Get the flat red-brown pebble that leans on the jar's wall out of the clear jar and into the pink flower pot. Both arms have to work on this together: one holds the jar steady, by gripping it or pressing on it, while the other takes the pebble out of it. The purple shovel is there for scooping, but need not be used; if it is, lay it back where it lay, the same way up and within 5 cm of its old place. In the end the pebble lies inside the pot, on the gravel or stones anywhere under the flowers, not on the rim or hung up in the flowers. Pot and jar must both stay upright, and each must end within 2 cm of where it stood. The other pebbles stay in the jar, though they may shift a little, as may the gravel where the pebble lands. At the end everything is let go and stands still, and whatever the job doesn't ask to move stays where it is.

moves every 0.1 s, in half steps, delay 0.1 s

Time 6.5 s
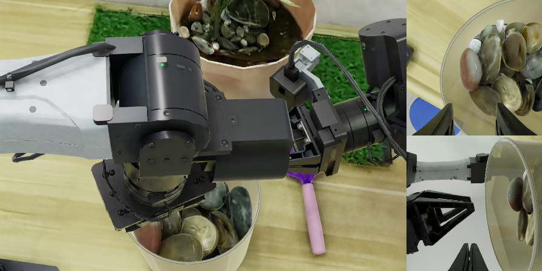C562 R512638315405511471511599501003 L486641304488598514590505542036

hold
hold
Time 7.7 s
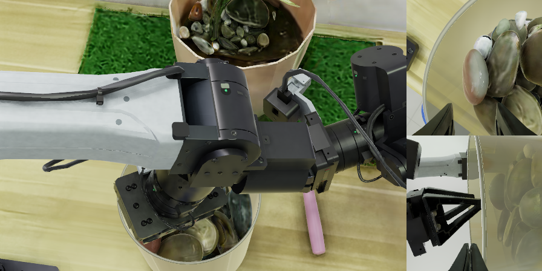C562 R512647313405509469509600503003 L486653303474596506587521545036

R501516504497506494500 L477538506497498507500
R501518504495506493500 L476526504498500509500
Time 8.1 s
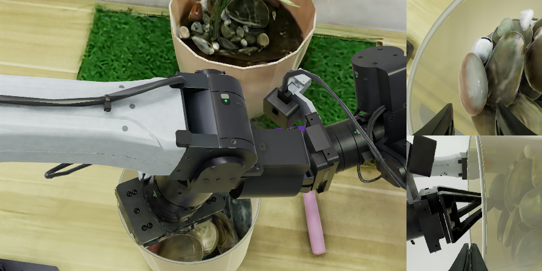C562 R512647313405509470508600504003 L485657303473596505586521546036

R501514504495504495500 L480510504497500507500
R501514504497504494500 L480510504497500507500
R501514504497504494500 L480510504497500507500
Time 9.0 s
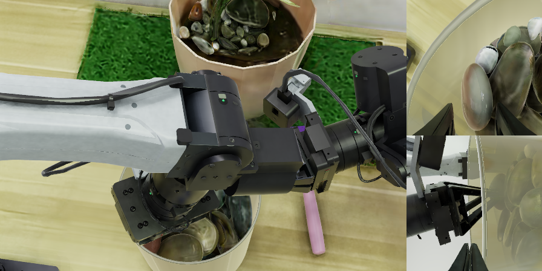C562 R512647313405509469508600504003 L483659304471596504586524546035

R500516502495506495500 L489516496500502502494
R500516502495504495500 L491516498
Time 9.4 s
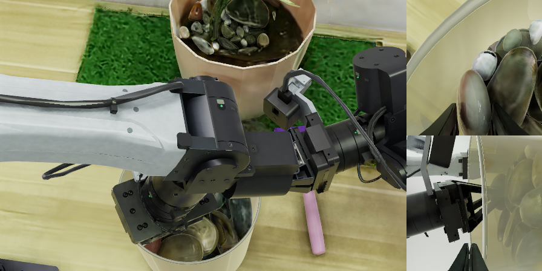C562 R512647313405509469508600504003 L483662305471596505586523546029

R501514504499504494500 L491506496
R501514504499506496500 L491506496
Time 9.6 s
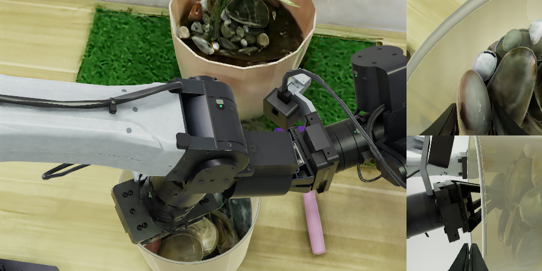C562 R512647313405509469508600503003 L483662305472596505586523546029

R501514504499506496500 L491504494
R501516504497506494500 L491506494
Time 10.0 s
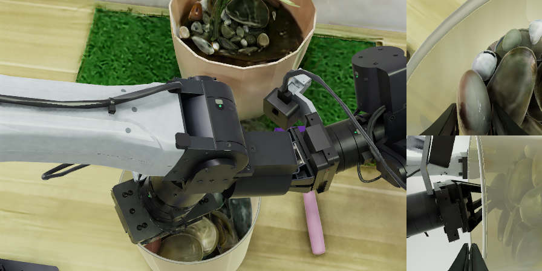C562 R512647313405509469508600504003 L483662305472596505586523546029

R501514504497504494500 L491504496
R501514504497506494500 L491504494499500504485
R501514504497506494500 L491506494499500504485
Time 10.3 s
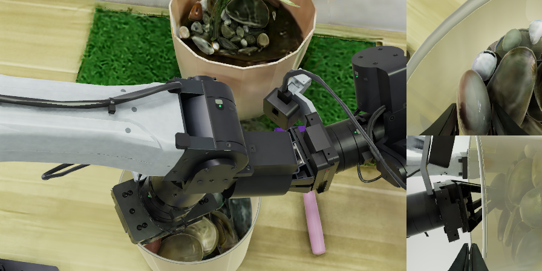C562 R512647313405509469508600504003 L483662305472596505586523546026

R501516504497506494500 L493504495498500502493
R501516504497506494500 L493502497498500502493
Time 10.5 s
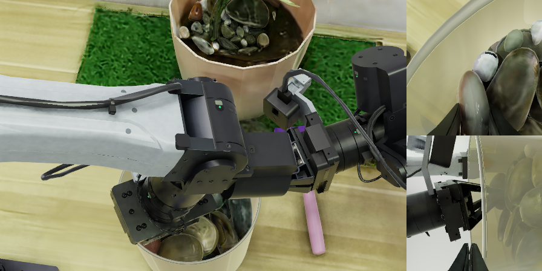C562 R512647313405509469508600504003 L483662305472596505586523546022

R501516504497506494500 L493502497498500502493
R501516504495504493500 L493502497
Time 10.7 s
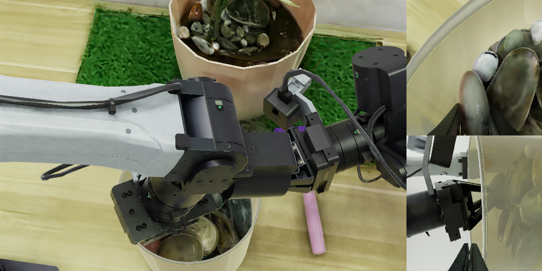C562 R512647313405509469508600504003 L483662305472596505586523546022

R501516504495504493500 L493502497
R499514504499504494500 L498492498
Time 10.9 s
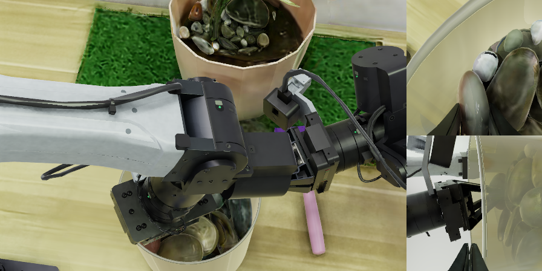C562 R512647313405509469509600503003 L483662305472596505586523545022

R501514504499506496500 L502484500
R501514504499506496500 L509468502
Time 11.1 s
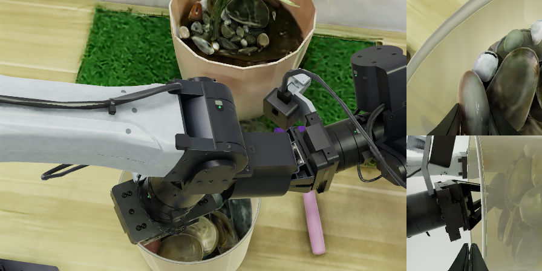C562 R512647313405509469508600503003 L483662305472596505586523545022

R501516504497506494500 L515454503
R501516504495506493500 L520442506502504500490
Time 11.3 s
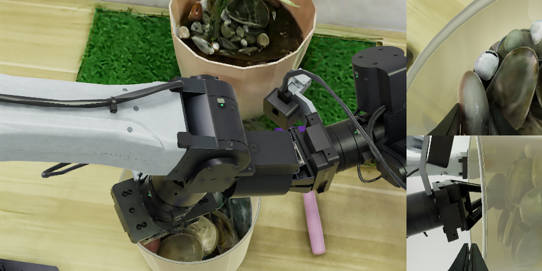C562 R512647313405509469508600504003 L483660305470595504586525545022

R501516504495506493500 L524438510504508497490
R501516504497506494500 L527432513510524490504
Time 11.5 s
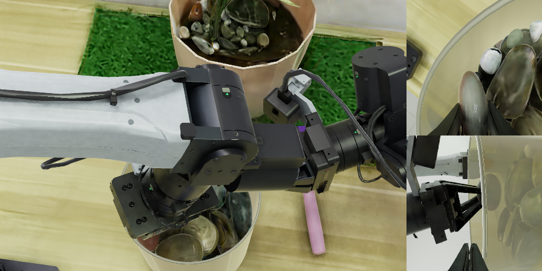C562 R512647313405509469508600504003 L483656304468595504585527544021

R499514504497506494500 L528428517515536485500
R501516504495506493500 L522424520520544478500
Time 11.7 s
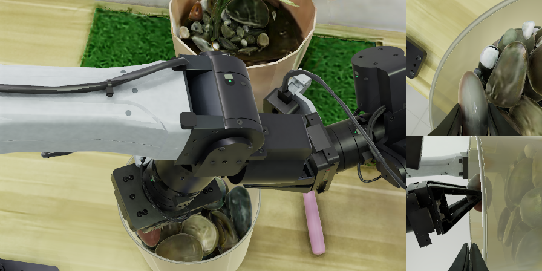C562 R512647313405509469508600504003 L484652305469595505587527541021

R501516504495506493500 L521416523525548471500
R501516504497504494500 L522412528527552472500
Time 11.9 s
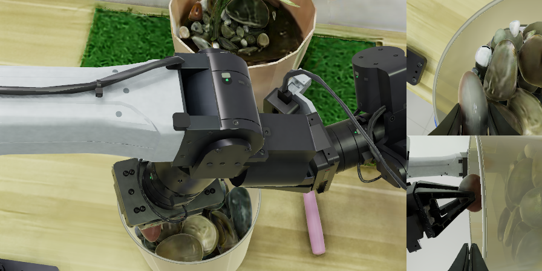C562 R512647313405509469508600504003 L484649305473596511592523532021

R499514504497504494500 L525414536528554476500
R499514504497504494500 L528430539526554487500
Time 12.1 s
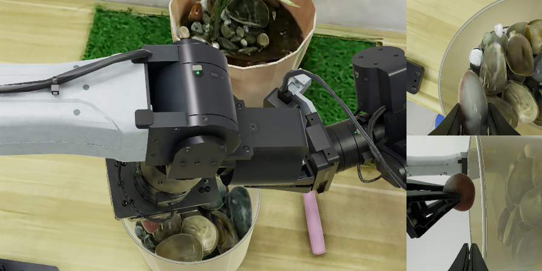C562 R512647313405509469508600504003 L485643307481596518597515521021

R499514504497506494500 L526440542526556495500
R509488504497506494500 L526448542525558501500
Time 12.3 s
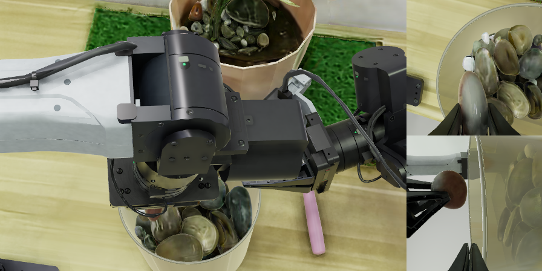C562 R512647313405509469508600504003 L487640310485596526599513506021

R519466503495504493500 L529450543523558506500
R536450509506508489500 L531454547524558510500
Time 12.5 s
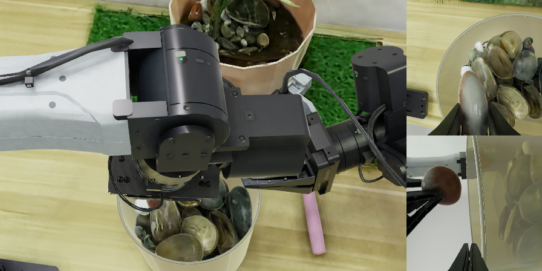C562 R512647312405510469512599497003 L488638311487595529599515497021

R545438520529510490500 L534460549523556514500
R553432541559512491500 L532466551522556518500
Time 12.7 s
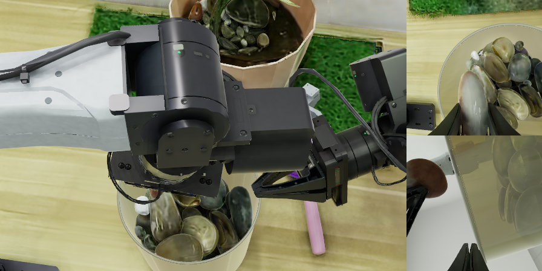C562 R516647310406515469522595478004 L490636314489593534597518483021

R557432552575510488500 L532466551522556520500
R565442555575508479500 L532464553520554521500
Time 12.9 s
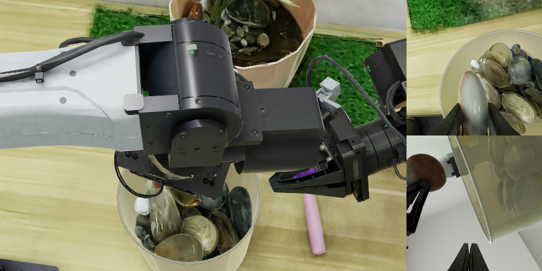C562 R521643311406521472528594479004 L491636316488592538592524470021

R569452552570508472500 L533462555520552521500
R573456549563508468500 L532464553519552523500
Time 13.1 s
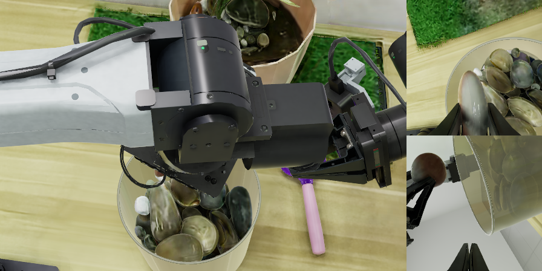C562 R526640314407531478534593487004 L493635319488590542586531459021

R574456545556508465500 L530464551517552525500
R577458542550510462500 L532466553518552521500
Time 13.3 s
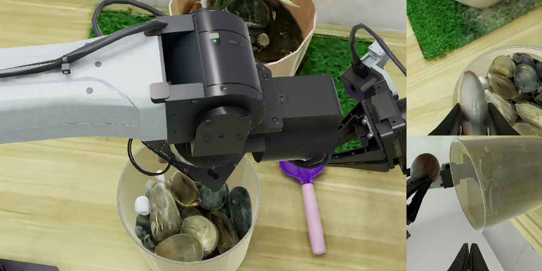C562 R532638317410541484542591494004 L495635321487588545578537449021

R579460540545510461500 L531466555518554517500
R555466530538506472500 L535466565519556513500
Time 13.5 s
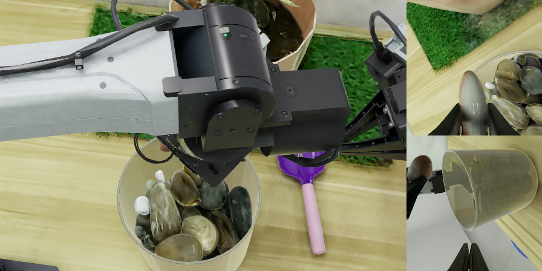C562 R538636319414550490551586499004 L496634324487587548568543440021

R531474523532502484500 L538466572518558511500
R515478513523498492500 L535468577521560512500
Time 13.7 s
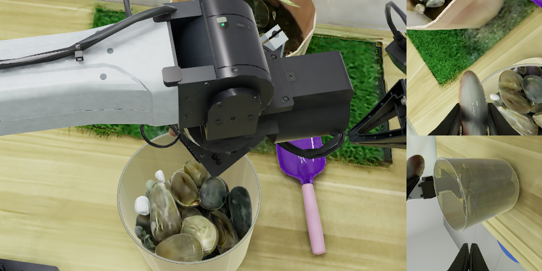C562 R542635321418557494557582502004 L500634328493586551559545433021

R510474512520500496500 L527470576519560515500
R509470513518500499500 L520470574519560517500
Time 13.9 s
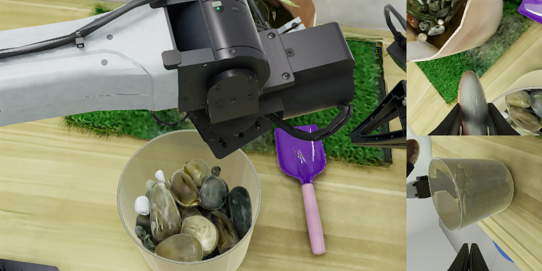C562 R542636321419559494559581504004 L504634334499585553549547426021

R507470513518500501500 L520466572519560515500
R504474509516500501500 L509464547516544511500
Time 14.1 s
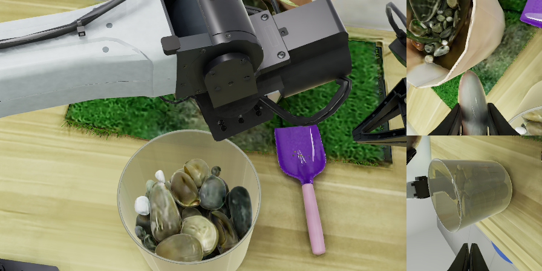C562 R543635322420559496559580505004 L507635340504583555536550422021

R501484504510500500500 L507466539512542510500
R500492502 L513468538511538506500
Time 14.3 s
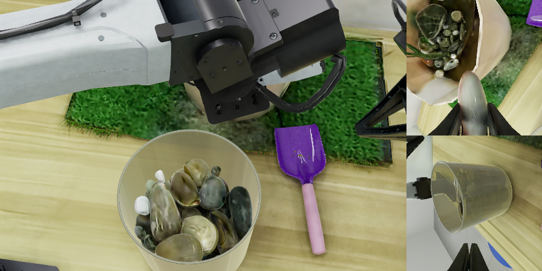C562 R543633322420560498559580509004 L508635344507582557525554419021

L516466542511536502500
L509468527509526502500
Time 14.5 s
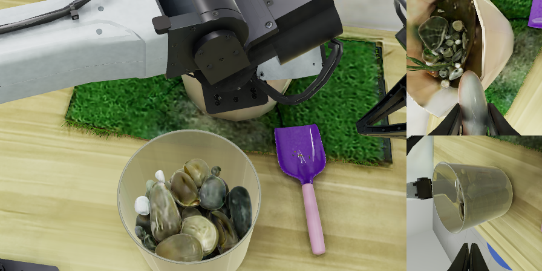C562 R543632322420560499559580510004 L509635347511582557516555418021

L508468521508524500500
L512468520507522497500
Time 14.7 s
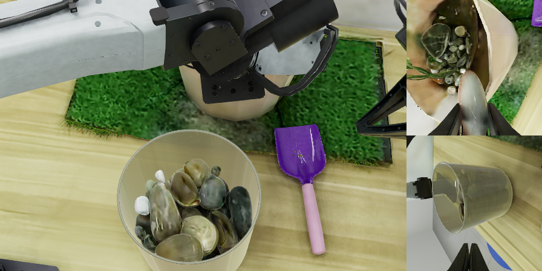C562 R543632322420560499559580510004 L510635349513582556509556417021

L510468522507518497500
L508468521507516497500
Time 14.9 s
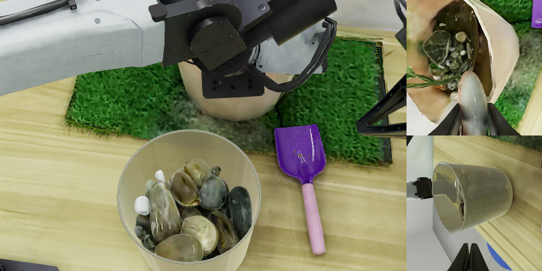C562 R543632322420560499559580510004 L511635351515582556504556417021

L510466520509516494500
L510468522509516494500
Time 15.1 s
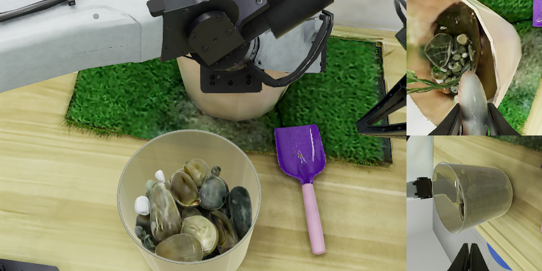C562 R543632322420560499559580510004 L512635352517581556500556417021

L508470521507514497500
L507468515507510495500
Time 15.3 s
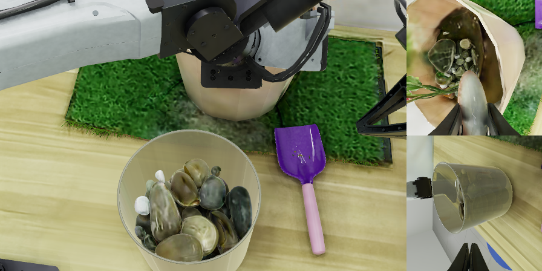C562 R543632322420560499559580510004 L512635354519581555496557418021

L506468511507506493500
L506468509506502491500
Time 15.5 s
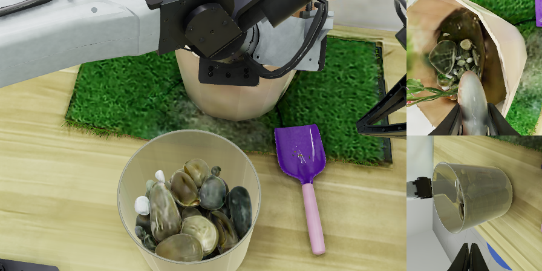C562 R543632322420560499559580510004 L512635354519581555494557418021

L503468507506500491500
L503468507506498491500
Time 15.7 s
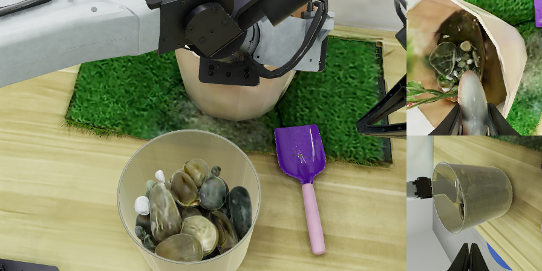C562 R543632322420560499559580510004 L513635354520581555493557418021

L503468507506498491500
L501470508504498491500
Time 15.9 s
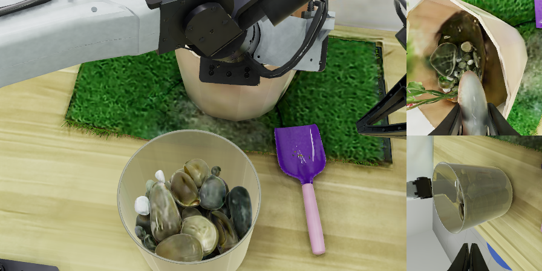C562 R543632322420560499559580510004 L513635354520581555493557418021

L501472506505498493500
L503474504505500493500
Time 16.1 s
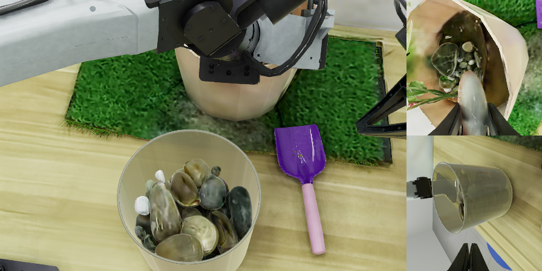C562 R543632322420560499559580510004 L513634355521581555494557418021

L505478503503500495500
L505484503
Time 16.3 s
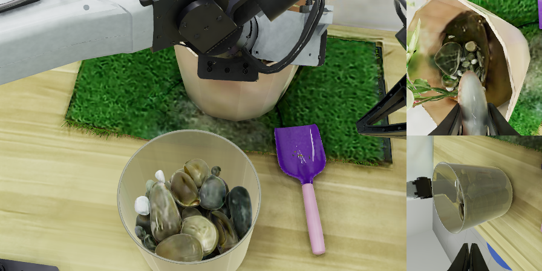C562 R543632322420560499559580510004 L513633355522580556495558419021

L502490502
hold
